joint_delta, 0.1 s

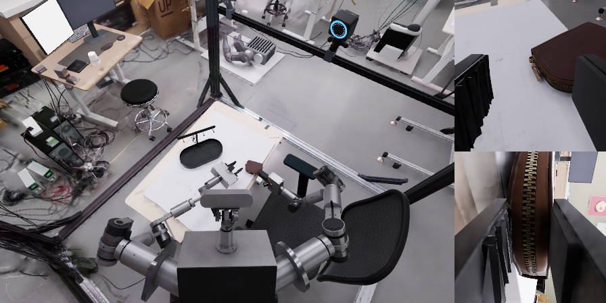R joints 2 47 -32 -76 -69 61 66, 526 -230 19, 73 66 -18, 13 12 98, 19. L joints 13 97 -54 -56 16 25 -26, 538 -82 82, 65 -66 -38, -74 -66 -13, 48. Camera -152 10 1348, 53 -2 -84, -2 -100 1

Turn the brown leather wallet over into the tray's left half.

R500500500500499501500481 L500503500501507499499500
